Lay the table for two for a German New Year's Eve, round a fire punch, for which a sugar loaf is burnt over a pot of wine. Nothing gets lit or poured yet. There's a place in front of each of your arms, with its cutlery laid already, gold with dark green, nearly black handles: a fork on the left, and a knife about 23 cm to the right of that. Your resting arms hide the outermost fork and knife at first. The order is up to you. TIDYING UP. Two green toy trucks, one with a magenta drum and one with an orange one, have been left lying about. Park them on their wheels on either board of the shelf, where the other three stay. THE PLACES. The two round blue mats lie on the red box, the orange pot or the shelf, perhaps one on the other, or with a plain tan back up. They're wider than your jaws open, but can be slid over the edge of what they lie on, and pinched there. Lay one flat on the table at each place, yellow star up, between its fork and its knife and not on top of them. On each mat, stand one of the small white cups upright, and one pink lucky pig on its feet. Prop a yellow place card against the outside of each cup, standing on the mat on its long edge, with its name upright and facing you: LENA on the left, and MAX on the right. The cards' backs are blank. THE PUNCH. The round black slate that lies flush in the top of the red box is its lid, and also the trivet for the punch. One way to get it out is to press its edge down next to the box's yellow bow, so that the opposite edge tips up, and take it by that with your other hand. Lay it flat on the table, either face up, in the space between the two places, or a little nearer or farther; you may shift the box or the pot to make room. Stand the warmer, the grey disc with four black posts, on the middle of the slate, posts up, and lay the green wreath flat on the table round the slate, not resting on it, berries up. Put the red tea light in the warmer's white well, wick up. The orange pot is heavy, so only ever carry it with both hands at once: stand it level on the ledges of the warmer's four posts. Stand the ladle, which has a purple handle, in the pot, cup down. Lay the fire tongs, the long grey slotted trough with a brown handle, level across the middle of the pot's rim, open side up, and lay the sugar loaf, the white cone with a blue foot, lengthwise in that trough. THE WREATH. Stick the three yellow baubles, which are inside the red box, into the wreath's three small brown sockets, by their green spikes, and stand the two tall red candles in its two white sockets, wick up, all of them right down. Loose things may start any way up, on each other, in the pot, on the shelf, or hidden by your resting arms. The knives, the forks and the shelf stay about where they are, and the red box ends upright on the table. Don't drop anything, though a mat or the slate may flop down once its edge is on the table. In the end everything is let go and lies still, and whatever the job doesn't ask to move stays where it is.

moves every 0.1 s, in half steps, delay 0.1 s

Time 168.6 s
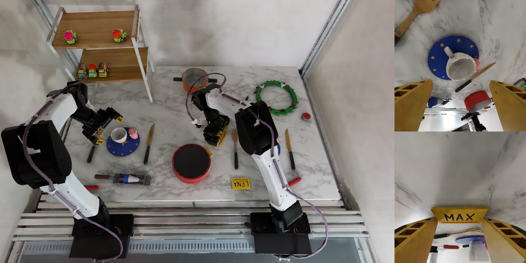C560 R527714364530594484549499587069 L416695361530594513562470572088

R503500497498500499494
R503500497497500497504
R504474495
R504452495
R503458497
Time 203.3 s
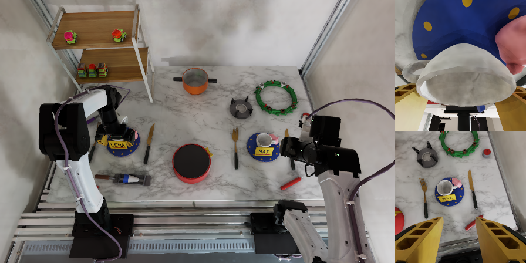C560 R578670331506586551598503482050 L418711353499596473600500496089

R362544563475496522500 L502450494
R358546560474498520500 L501448490494500500500
R356548553471498515500 L500436485498500499500
R355550548468496512500 L501424484502498501500
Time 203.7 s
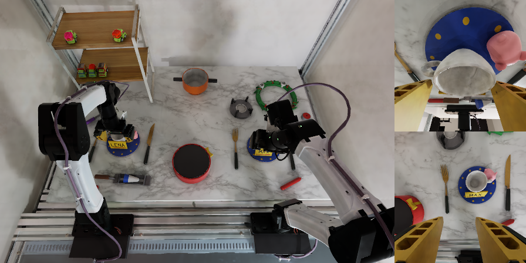C560 R555680339493594533599510491050 L418707356499597476600500496089

R353552543464496509500 L496422476510494501500
R352556539460494507500 L491418473518488501500
R368552527462494502500 L488420463529486502500
R386550513463494498500 L485434450530484502500
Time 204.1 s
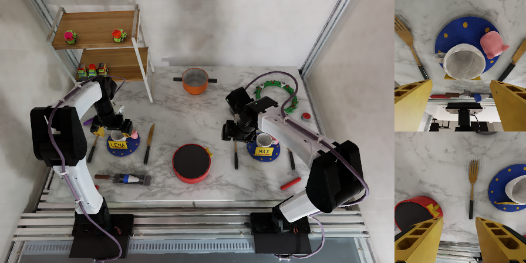C560 R532688349489598516599512495050 L417698357499599484600500497089

R415542499466496495500 L483436441543482502500
R437538486467498491500 L480430445557480504500
R458532480470498489500 L475418441567478505500
R468530474472498488500 L474410447575478507500
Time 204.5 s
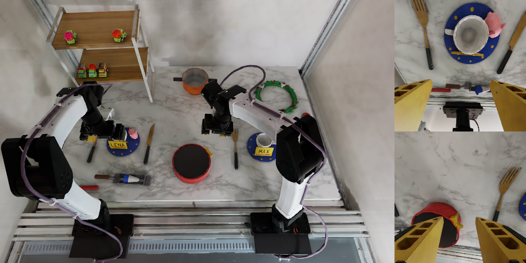C560 R514692356487599506599513498050 L414686345498600508600501505089

R475530472475498487500 L473412449577478507500
R479530471475498487500 L474416447575478507500
R481532472475496487500 L478434460561480505500
R482532470475496487500 L482450476546484505500
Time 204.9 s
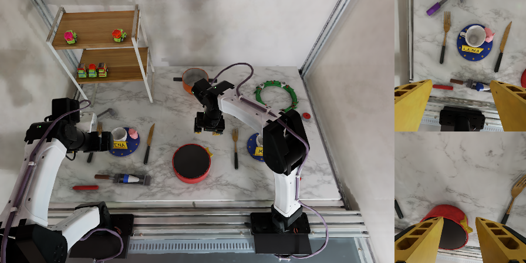C560 R509694358488599502599512498050 L411673335493592539599502513089

R483530470475496485500 L491478495529490502500
R484530468475498485500 L495494505517492499500
R487530467475498485500 L495498509513494499500
R489532466475498485500 L495496511513494499500
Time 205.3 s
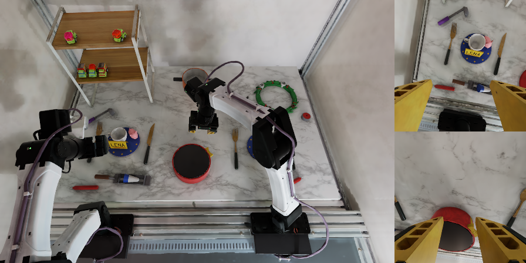C560 R503696360490599498600510500050 L410669332490587549599502517089

R489532466475498485500 L497496510513494499500
R489532466476496483500 L497496510513494499500
R491530464476496483500 L498494508511496499500
R494530463476498483500 L498492508509496498500
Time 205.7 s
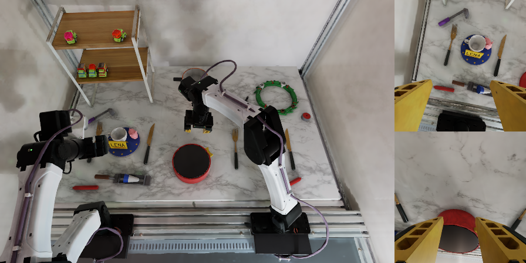C560 R499697361492600496600508501050 L409669332490585551598501518089

R496530463476498483500 L498494506
R498530464476498483500
R496534463478498483500
R496536463478498483500
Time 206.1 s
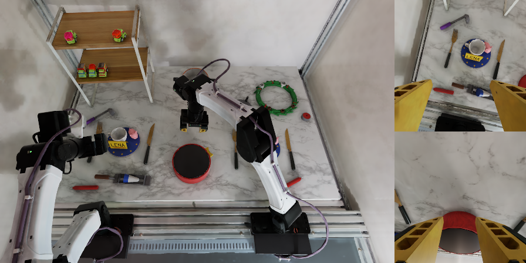C560 R496698363493600494600507501050 L409668333489584553598500520089

R496548462478498483500
R499560460479498486500
R506568456479498486500
R510570457481498486500
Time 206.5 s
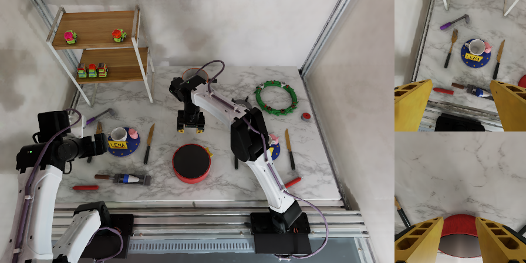C560 R493701363495599491600506502050 L409668333489584553598500520089

R512574458483498487500
R512576458483500487500
R509562461484500489500
R505548466486500490500
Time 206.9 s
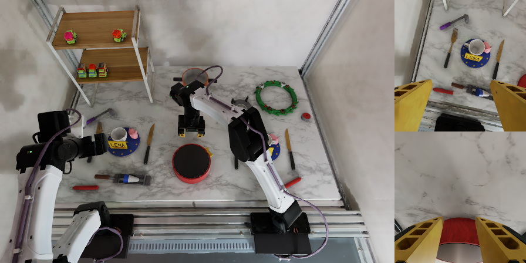C560 R494707361497599489600504502050 L409668333490584553598500520089

R505540468488498490500
R507538467486498490500
R510538465486498490500
R512538464485498487500
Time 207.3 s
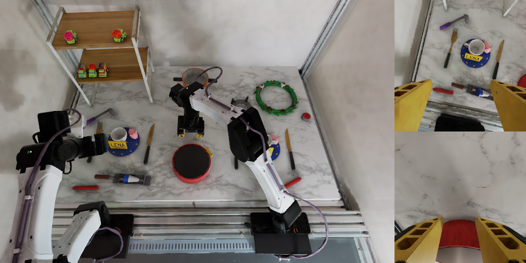C560 R493707361496599489600504502050 L409668333490584553598500520089

R511534470486500490500
R508524477490500493500
R509508484493500494500
R507498491
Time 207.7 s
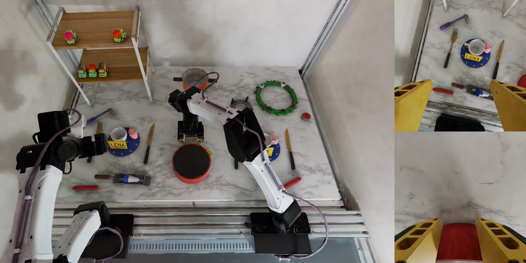C560 R494712357500599485600501502050 L409668333490584553598500520089

R505494495
R505496495
R505496497
R502496499
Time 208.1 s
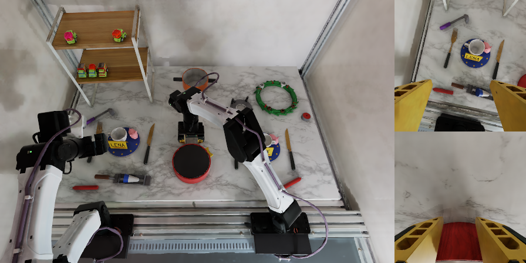C560 R495712357501599483600500502050 L409668333490584553598500520089

R500496500
R499496502
R499496502
R497496503
